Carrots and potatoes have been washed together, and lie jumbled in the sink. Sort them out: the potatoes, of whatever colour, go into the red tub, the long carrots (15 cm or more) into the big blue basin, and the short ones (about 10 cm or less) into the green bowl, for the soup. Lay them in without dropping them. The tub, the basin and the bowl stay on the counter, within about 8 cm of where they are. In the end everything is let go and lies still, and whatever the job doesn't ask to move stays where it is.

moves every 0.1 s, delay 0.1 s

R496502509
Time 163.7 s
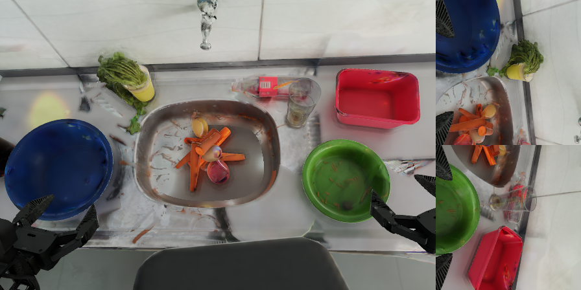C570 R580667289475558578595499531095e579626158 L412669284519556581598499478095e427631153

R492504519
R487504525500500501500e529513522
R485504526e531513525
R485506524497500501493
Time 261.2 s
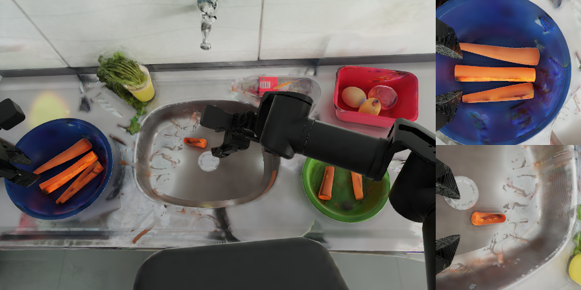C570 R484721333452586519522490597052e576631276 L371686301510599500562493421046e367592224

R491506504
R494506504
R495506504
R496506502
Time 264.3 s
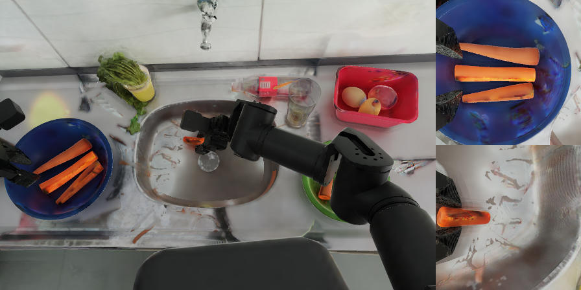C570 R470736338452586518521491597028e553636276 L371686301510599500562493421046e367592224

R500460504
R500461504
R500476504
R500490504
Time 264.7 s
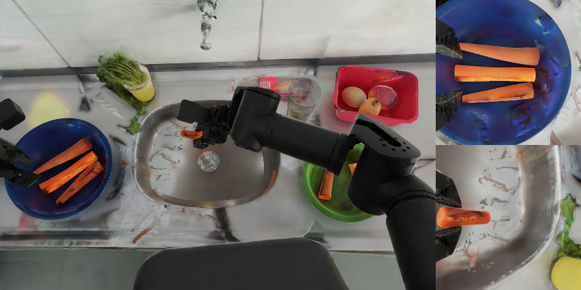C570 R470722339452586519521491597028e559632279 L371686301510599500562493421046e367592224

R502499500
hold
hold
hold
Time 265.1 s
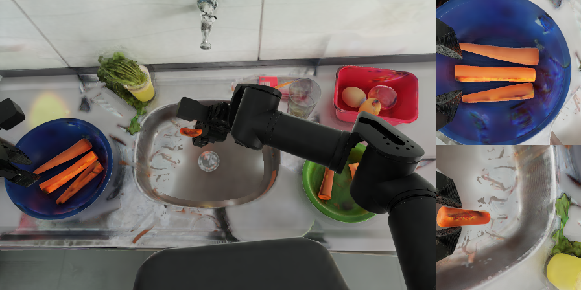C570 R470721339452586519521490597028e561631280 L371686301510599500562493421046e367592224

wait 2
R505487501
R511473501
R519468504501502500490
R526472504500504499490
R530478501499507499490
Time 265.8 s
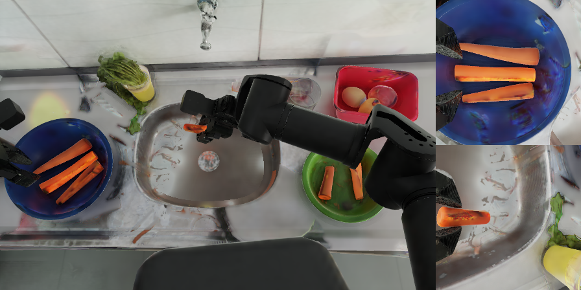C570 R475712339453586519523491597028e567628280 L371686301510599500562493421046e367592224

R530480501499508499490
R531484498499510498490
R533486497499513498490
R519491496498508499490
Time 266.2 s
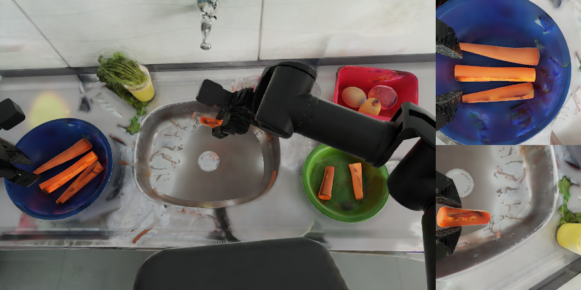C570 R488704339459588524536491593028e576626279 L371686301510599500562493421046e367592224

R521492495498508499490
R527490493499512499490e511512486
R521493496499509500490e509510489
R520495492498508500490
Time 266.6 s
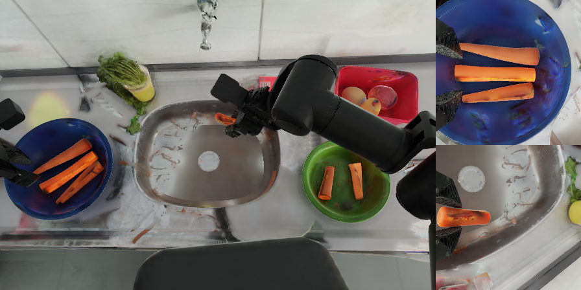C570 R499700338464589528548492587028e581629275 L371686301510599500562493421046e367592224

R528492491499512498490
R520494495500509500490
R518496491499508501490
R528495488499512499490e510510484
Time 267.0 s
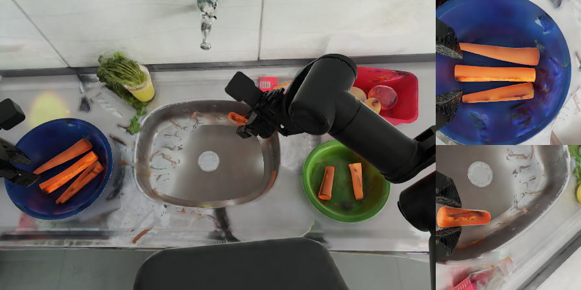C570 R508698336470590532559491580028e584633270 L371686301510599500562493421046e367592224

R520496492500509500490e511503490
R522497492500509500490
R528494488500512500490
R519498489499509500490
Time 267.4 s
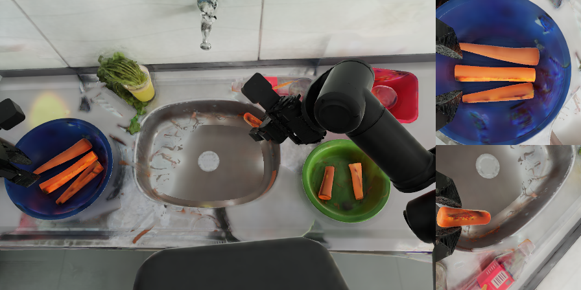C570 R518695333476590537571490570028e587637265 L371686301510599500562493421046e367592224

R519500488500509500490
R526497485500512500490e522499480
R520500488499509500490e524492487
R526501488500509498490
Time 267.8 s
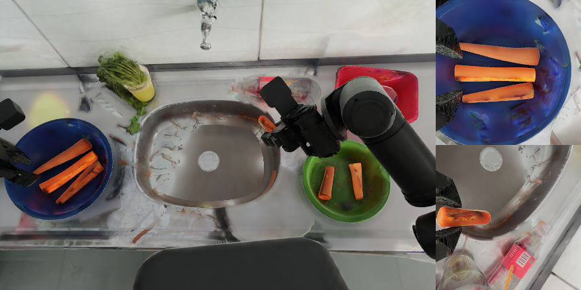C570 R527693328481590540580491559028e592639258 L371686301510599500562493421046e367592224

R528496483502512500490
R522499486501508500490
R521502484500508500490e525487480
R525498481502512500490e529485474
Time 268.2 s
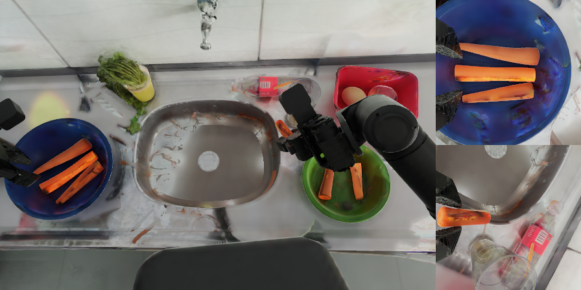C570 R536691323487589544587490547028e601637250 L371686301510599500562493421046e367592224

R524501484501508498490
R520502481501508500490
R525499479502512501490
R520502482501509500490
